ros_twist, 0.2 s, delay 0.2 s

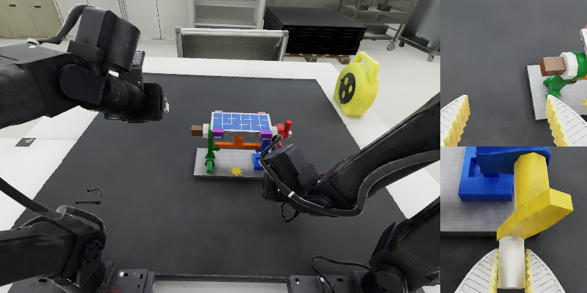R 265 -120 49, 77 3 -64, 3 -100 -2, 14. L 274 182 251, 76 -14 -63, -10 -99 10, 49. Camera -155 38 522, 76 -1 -65, 2 -100 4

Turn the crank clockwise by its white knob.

right_twist: {linear: {x: 0.008, y: 0.007, z: 0.062}, angular: {x: -0.02, y: -0.05, z: -0.07}}
right_gripper: {position: 0.010}
left_twist: {linear: {x: 0.000, y: 0.000, z: 0.000}, angular: {x: 0.00, y: 0.00, z: 0.00}}
left_gripper: {position: 0.050}
